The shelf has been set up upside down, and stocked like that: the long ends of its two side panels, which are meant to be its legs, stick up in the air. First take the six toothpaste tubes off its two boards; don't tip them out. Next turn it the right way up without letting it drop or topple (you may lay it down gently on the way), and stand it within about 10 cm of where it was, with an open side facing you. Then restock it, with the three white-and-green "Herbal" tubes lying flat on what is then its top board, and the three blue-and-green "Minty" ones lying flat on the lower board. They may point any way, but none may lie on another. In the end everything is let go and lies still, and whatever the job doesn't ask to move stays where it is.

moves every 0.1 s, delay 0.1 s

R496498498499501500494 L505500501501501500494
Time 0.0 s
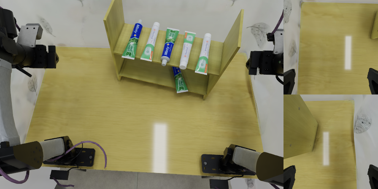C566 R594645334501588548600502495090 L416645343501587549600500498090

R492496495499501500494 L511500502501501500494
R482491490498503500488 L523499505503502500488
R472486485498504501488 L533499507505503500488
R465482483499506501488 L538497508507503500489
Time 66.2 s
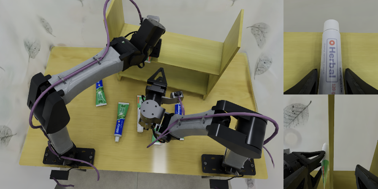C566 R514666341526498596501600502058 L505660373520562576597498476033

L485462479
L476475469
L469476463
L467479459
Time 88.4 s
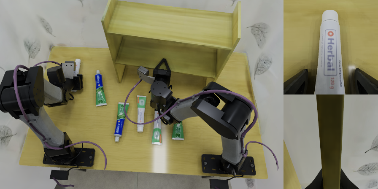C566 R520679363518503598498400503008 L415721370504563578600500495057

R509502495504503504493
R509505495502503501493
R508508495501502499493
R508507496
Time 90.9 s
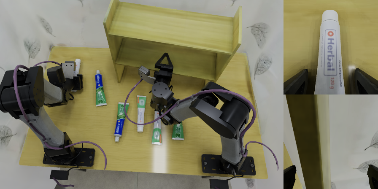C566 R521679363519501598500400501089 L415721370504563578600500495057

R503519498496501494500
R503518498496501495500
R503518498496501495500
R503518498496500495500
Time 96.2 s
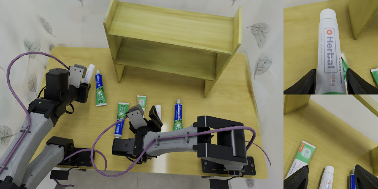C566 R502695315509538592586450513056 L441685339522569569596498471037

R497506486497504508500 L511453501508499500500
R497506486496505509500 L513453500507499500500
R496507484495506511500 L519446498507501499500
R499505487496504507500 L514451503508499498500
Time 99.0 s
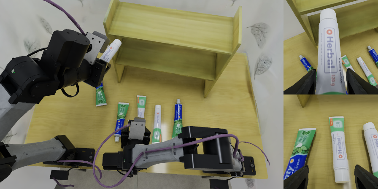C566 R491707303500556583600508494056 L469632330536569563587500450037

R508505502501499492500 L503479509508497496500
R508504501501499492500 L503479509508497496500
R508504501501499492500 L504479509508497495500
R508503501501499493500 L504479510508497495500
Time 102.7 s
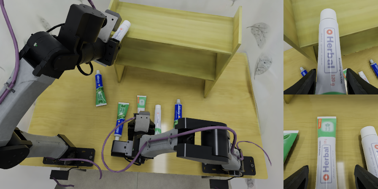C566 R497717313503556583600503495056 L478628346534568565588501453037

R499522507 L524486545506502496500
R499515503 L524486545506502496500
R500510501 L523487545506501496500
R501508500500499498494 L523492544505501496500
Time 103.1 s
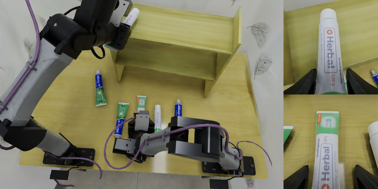C566 R497722315502555584600502496056 L484628357535567565588500453037

R503508499499499498494 L522497543505501496500
R503509499498499497488 L518505536505501497500
R504509499498499497488 L515511530505501497500
R504509498498500497488 L511510522505501497500
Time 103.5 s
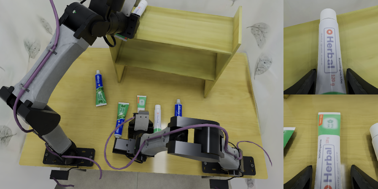C566 R496722315501554584600503497044 L491632369535567566588500453037

R504508498498500497488 L508511518505501497500
R503500497498500497488 L506505515505501497500
R502492497498499497488 L503502511504501498500
R500477496498500498488 L500501507502500499523
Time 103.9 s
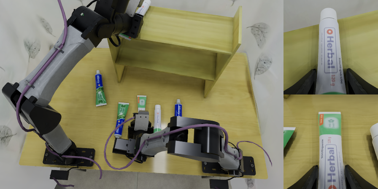C566 R496722315501554584600503497032 L493635373537564568588499453036

R500463496498500498494 L499502505501500500523
R501449496499499499494 L499502504501500500514
R502439498501499501494 L499502504
R505441498501498501504 L499502504
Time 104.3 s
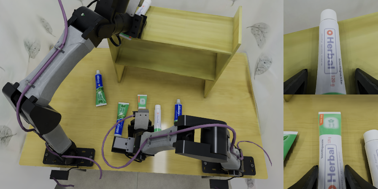C566 R497715315502556583600501497031 L494634374537563568588499452058

R509444499501497499500 L499502504
R512447499501496498500 L499502504
R515446500502496497500 L499502503
R513459500502497497500 L499502503
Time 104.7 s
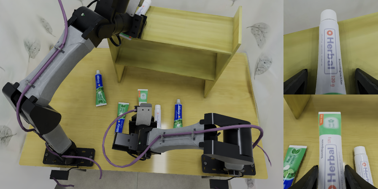C566 R498700314498557582600504499032 L494634374537563568588499452058

R515460501502497496500 L499502504
R516459501502496496500 L499502503
R518450502502495497500 L499502503
R514457502502496498500 L499502503
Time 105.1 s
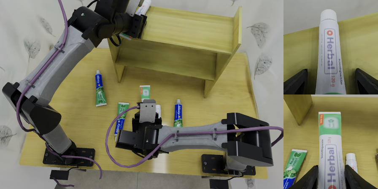C566 R501691314497557582600502502032 L494634374537563568588499452058

R514457502502497498500 L499502503
R515457502501497497500 L499502503
R516449502501496498500 L499501503
R513454502502497500500 L498501502
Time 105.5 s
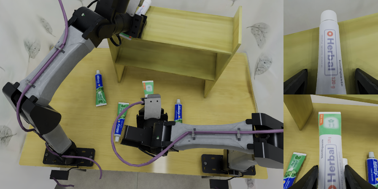C566 R505681314495557582600500506032 L494635374537563568588500452058

R513453502502496500500 L499501501
R515454502502496498500
R517448502502496498500
R514455502502497500500
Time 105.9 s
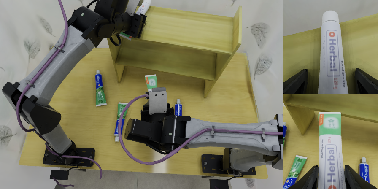C566 R509668314492557582600500510032 L493635374537562569588500453058

R515454501502497500500
R517455501502496499500
R519449501501496499500
R516456501502497500500
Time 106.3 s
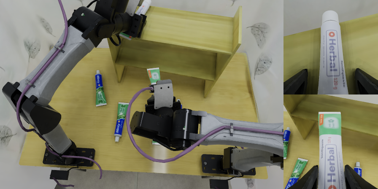C566 R512657314489557582599500513032 L494635374537562569588500452058

R517455501502497500500
R518458500501496499500
R519455500501496499500
R518458500502497500500
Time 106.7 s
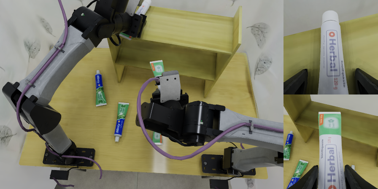C566 R514647315487557581599500516032 L494635374537562569588500452058

R517463500502497500500
R515470500502497499500
R514472500
R512473499
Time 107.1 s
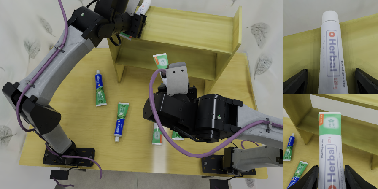C566 R517638315485557581598500518032 L494635374537562569588500452058

R512475499
R511478500501499502500
R510480500
R510479500502498502500
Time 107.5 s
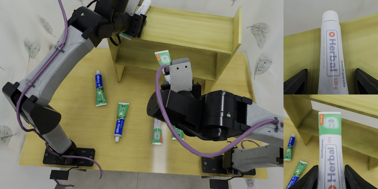C566 R519633315484557581598499520032 L494635374537562569588500452058

R509479500502498502500
R508481500502499502500
R508482500502500503500
R507485500502500503500
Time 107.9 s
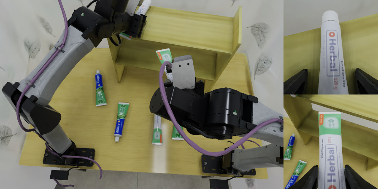C566 R520631315484557580598498521032 L493635374537562569588500452058

R506487500502500503500
R505487500502500503500
R505487501502500503500
R505487501502500503500
R505487500502500503500
R505487500502500504500
R505487500502500504500
R505487500502500504500
R505487500502500504500
R505487500502500504500
R504487500502500504500
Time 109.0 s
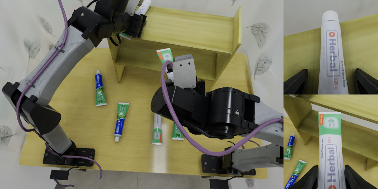C566 R521631315484558580598498522032 L493635374537562569588500452058

R503490501502500503500
R502494501
R500498501
hold
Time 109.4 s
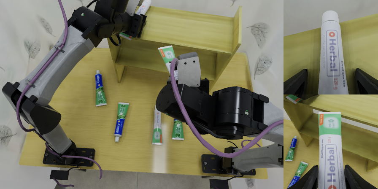C566 R522628315482556581598500522032 L493635374537562569588500452058

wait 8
R500499505501502500500 L498498496
R500499509 L496495492
R499500519501505500500 L490488482
R498501527500507500500 L485481472
R495502534500508500500 L479478461
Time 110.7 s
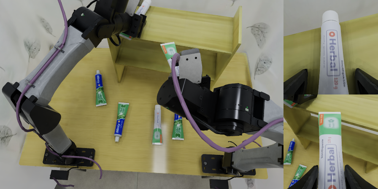C566 R523627317484555582598501519032 L493635374537562569588500452058

R492503538499508500500 L476476454
R491504538499508500500 L475480451
R490504538499507501500 L477486450
R490505538498507501500 L478494452
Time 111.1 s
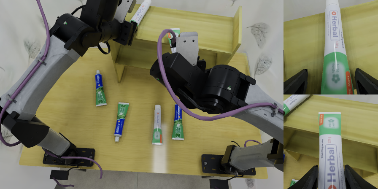C566 R524627331497554584600499505032 L486631362537563568588500452058

R490505538498507502500 L479499454501498499500
R490505539498507502500 L481506457501496499500
R490506538498507502500 L484509459502495498500
R491507538498507502500 L487515465503493498500
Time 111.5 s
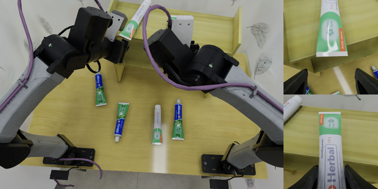C566 R523627344506554584600499493032 L480635348537565567588500452058

R491507539498508502500 L489517470504492497500
R493511537498507502500 L492518475506490496500
R494516535498506501500 L493518478506489495500
R496524526497504500500 L494517479507489494500
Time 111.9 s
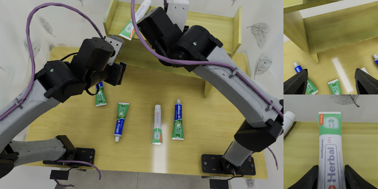C566 R522627357514554583599500483032 L478646337532567567589502455058

R495526521498502501500 L494516481507488493500
R494523513 L493516481508488493500
R494523509 L493517481508487493500
R494516505 L493518481507487493500
